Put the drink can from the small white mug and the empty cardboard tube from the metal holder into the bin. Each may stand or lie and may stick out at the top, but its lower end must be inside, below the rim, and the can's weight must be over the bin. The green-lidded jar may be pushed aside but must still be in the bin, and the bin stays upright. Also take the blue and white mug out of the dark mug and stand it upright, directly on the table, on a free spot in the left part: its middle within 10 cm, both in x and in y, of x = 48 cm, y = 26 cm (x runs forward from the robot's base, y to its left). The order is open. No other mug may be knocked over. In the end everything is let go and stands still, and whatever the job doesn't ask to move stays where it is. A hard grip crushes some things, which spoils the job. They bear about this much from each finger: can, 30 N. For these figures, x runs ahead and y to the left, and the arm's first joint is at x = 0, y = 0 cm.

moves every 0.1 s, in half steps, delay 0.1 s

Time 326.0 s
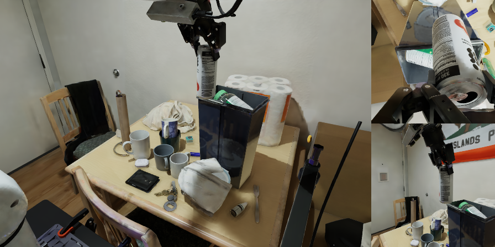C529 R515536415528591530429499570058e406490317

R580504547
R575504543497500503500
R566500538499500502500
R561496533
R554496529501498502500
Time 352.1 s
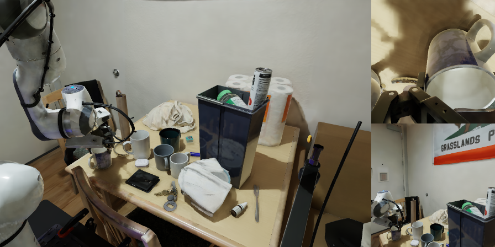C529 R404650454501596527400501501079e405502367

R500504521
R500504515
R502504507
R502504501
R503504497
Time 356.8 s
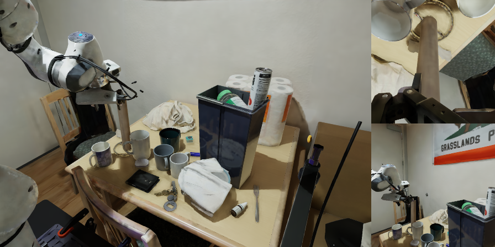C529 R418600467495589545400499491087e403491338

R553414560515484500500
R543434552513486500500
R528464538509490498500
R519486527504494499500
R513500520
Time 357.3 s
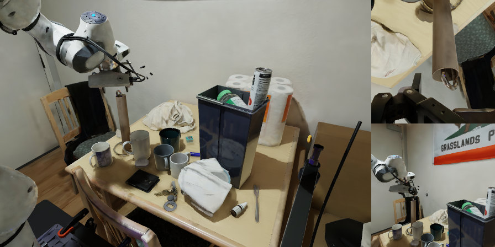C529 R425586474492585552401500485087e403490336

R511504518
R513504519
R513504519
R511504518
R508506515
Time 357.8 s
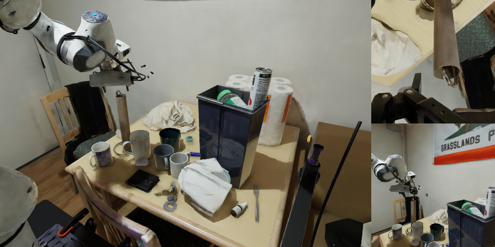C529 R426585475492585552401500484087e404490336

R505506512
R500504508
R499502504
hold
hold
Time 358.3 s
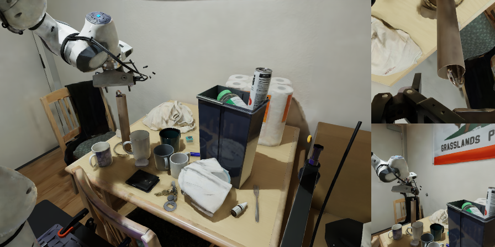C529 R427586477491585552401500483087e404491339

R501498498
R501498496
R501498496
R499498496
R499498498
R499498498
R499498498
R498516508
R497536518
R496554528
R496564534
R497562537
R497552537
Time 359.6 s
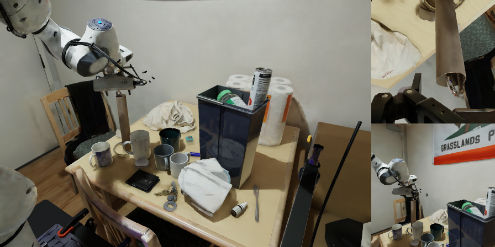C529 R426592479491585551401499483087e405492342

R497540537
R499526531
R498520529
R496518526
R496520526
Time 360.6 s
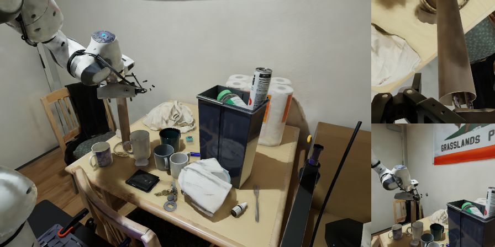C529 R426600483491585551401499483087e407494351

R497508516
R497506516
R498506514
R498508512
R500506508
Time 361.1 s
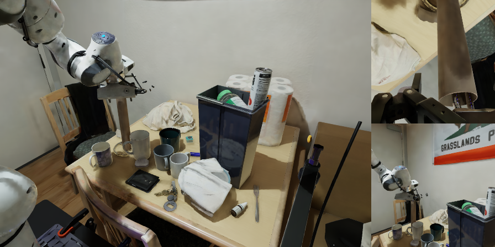C529 R425601485491585552401500483087e408495352

R503504505
R504500501
hold
hold
hold
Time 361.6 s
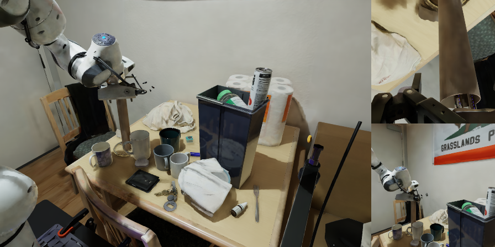C529 R425602486491585552401500483087e408495353

hold
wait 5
R499500498500500500460
R499500498500500500460
R499500498500500500460
R499500498500500500460
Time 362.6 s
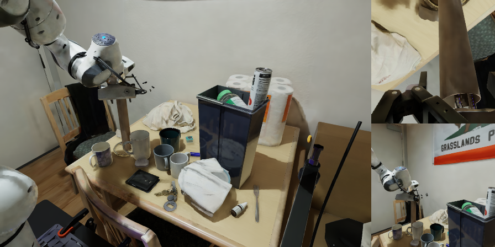C529 R425602486491585552401500483070e408495353

R499500498500500500465
R499500498500500500474
R499500498500500500482
R501500496500500500482
R501500496500500500482
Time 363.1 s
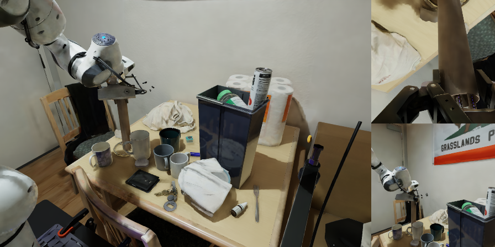C529 R425602486491585552401500483047e408495353

R501500496
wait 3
R499474498
R498448499
R498404501
R495370503
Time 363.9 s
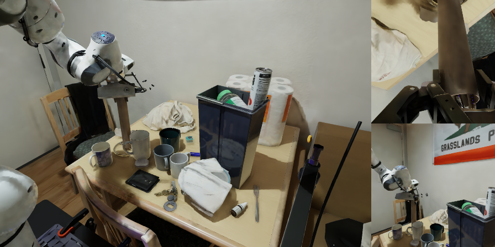C529 R425598486491584553401501483047e407494351

R495344503
R497334503
R499336502
R503340503
R505344504494504500490
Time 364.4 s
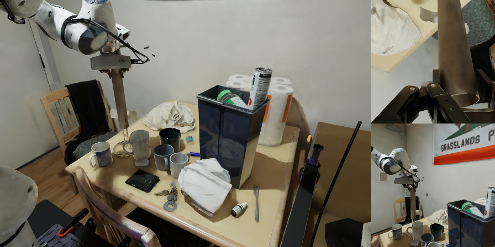C529 R424569486490584554402501481047e404491340

R508346507494504500490
R512348510494504500490
R513348512494506500490
R515348513494506500490
R516348515494506498490
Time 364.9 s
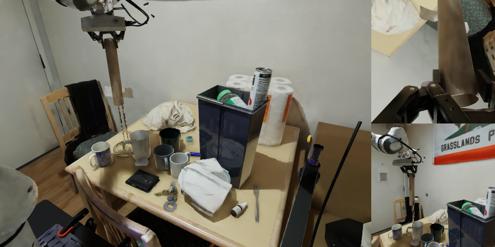C529 R423539486489584554402500480047e403490334

R518348516494506498490
R520348518494508498490
R548366512494518498490
R577384506494530500490
R601432497492540500490
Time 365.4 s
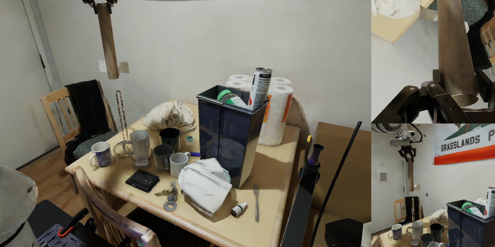C529 R423508483490583555402500482047e404490335

R613470492492546500490
R603498491492544500490
R600510488494544500490
R600514480494546500490
R590512479496544499490
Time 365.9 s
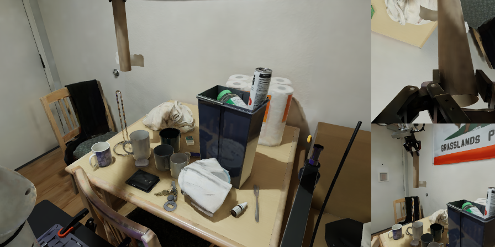C529 R439501479502584554400500505047e406490336

R593512474496546499490
R595512468496548499490
R586512471498544499490
R589512466499544498490
R592512465499548498490
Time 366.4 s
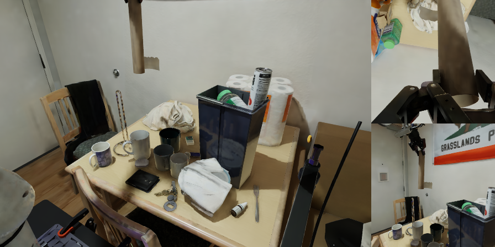C529 R454502474515585550404499529047e406490336

R583512468499542498490
R587512468499544498490
R592512465499548498490
R582512470499544498490
R585512467499546498490
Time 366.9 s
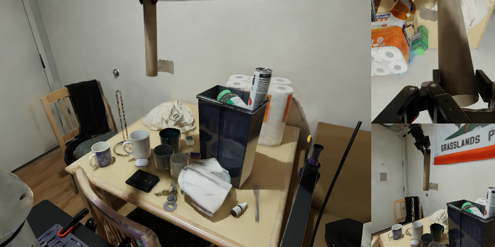C529 R469503467526585545414500551047e407490335

R589512466499548498490
R582512470499542498490
R587512468498544499490
R593514467496548499490
R585514473496544499490
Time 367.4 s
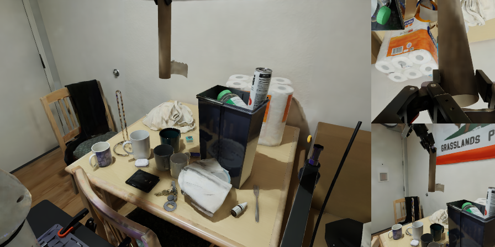C529 R481504460536585538428499570047e408490334

R591510475496546499490
R597508475496548499490
R590504477496544499490
R597504477497544497490
R601504476497548497490
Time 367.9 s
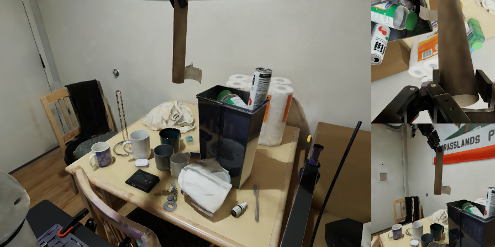C529 R495505453544585528446500584047e410491337

R594504478497544497490
R592504479499542498490
R587504482499540498490
R580502482497536497490
R571502486497532497490
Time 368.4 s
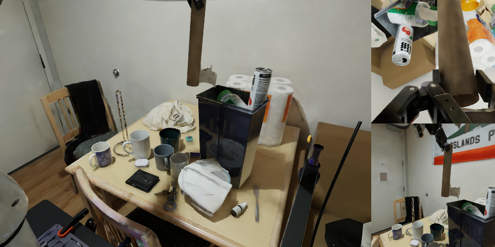C529 R508506447548586518466500594047e414492342

R561502491497528497490
R552502495497526497490
R547502495497522497490
R543502496497520497490
R543502496497520497490
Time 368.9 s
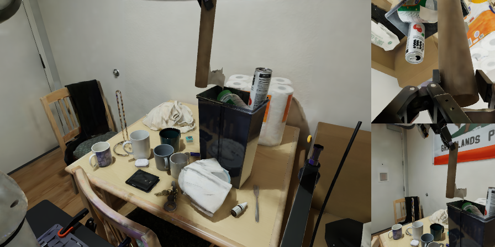C529 R515506445550586512476500597047e417494346

R541502496497520497490
R541502496497520497490
R537502496497518497490
R532502499497514497490
R527504500497512497490
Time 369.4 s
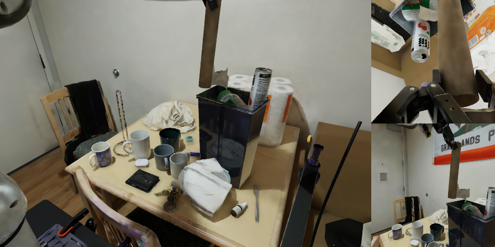C529 R518506444550586510481500598047e419495348

R525504501497512497490
R523504501497512497490
R521504500499510498490
R518502503499508498490
R513502504499506498490
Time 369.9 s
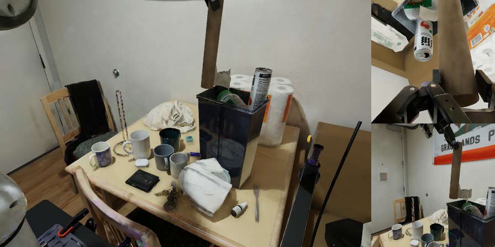C529 R520507443551586507484501599047e420496349

R508498502
hold
R496496501
R494498498
R496500499
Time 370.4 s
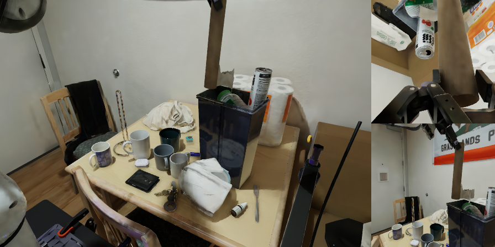C529 R522507444552585506486502599047e422497351

R497502497
R497502497
R497502497
R497502497
R497502497
R497502497
R485522500500498494490
R474542503500498487490
R467568505501498484490
R461586503501498484490
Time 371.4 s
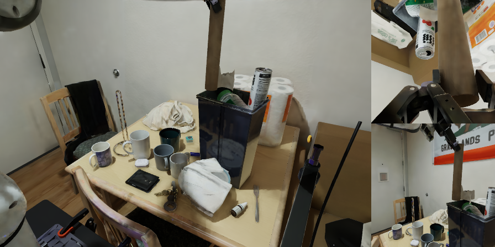C529 R521509445555584505487503599047e420496349

R461594497502498486490
R465594492502498486490
R472568490503498490490
R476558489504496493490
R479546492504496493490
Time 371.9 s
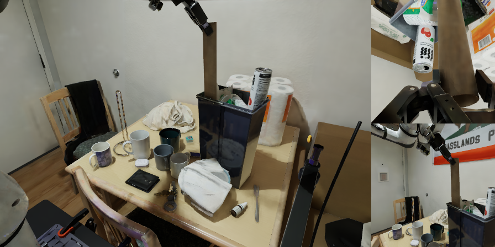C529 R516525446561579503487506599047e414493342

R483542493504496493490
R485538495504498493490
R486526498506498495490
R488520498506498495490
R492516500506498495490
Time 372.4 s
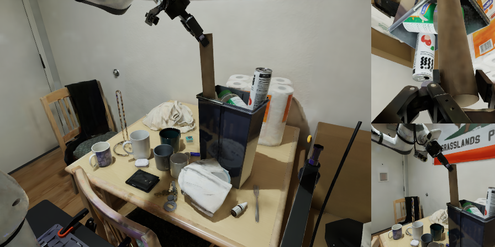C529 R514533445564577503487507599047e412491339

R492516500505498497490
R492516500
R493516502503498497490
R494516500
R494512500
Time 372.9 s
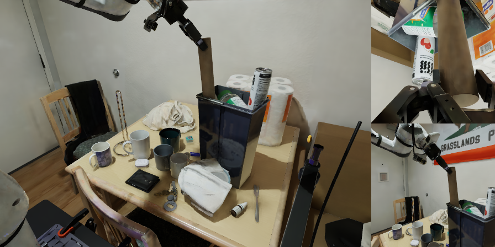C529 R513536444565576503487507599047e411491338

R496508501
R496502501
hold
hold
hold
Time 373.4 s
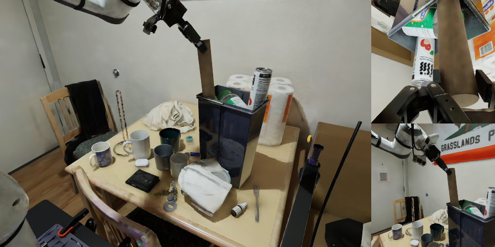C529 R512537444566575503487507599047e411491337

hold
hold
hold
hold
hold
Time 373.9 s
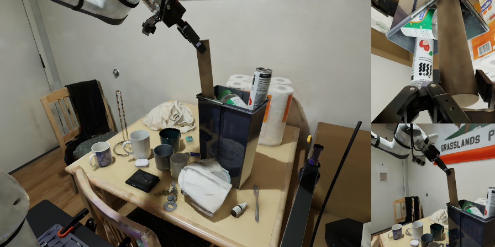C529 R512537444566575505487506599047e410491336

hold
hold
R502500501500500500540
R502500501500500500540
R502500501500500500540
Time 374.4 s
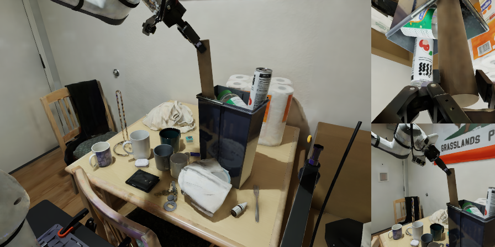C529 R512537444566575505486505599051e410491336

R501500502500500500531
R501500502500500500522
R501500502500500500514
R502500501500500500505
hold
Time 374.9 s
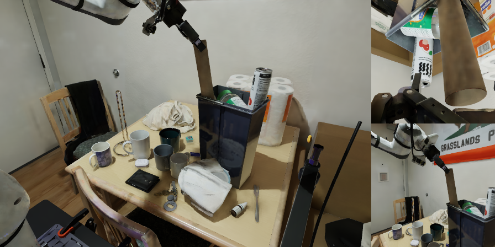C529 R512537444566575505486505599087e410491336

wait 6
R487480500
R473460500
R449424497
R426394490
R410378486
R407374483
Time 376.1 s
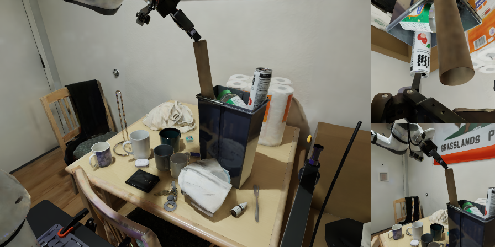C529 R507527445567574506487504599087e409490334

R421400485
R439424488494498505500
R463460491494498507500
R479484494494498507500
R489498495494500507500
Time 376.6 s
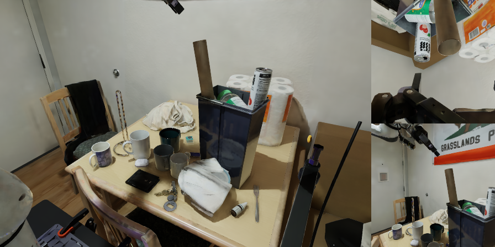C529 R495510444568573507487503599087e405490331

R491502495494500507500
R491502495494498507500
R490502497494498505500
R492500500494498505500
R494500500
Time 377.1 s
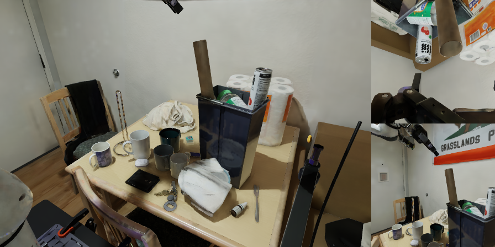C529 R494510443567574506487504599087e405490331

hold
hold
hold
hold
hold
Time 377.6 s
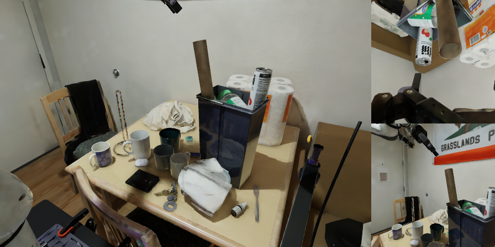C529 R494510443566575505486505599087e406490332

hold
hold
hold
hold
hold
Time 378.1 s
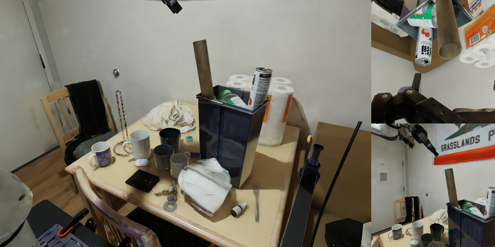C529 R494510443566575505486505599087e406490332

hold
hold
hold
hold
hold
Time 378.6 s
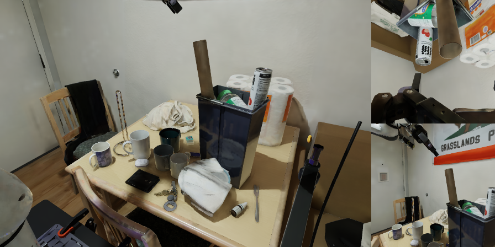C529 R494510443566575505486505599087e406490332

hold
hold
hold
hold
hold
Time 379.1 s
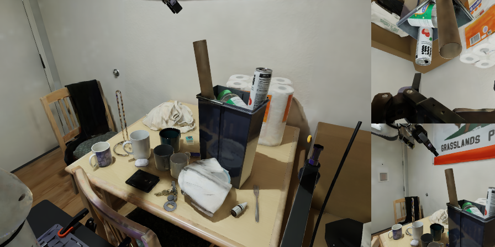C529 R494510443566575505486505599087e406490332

done
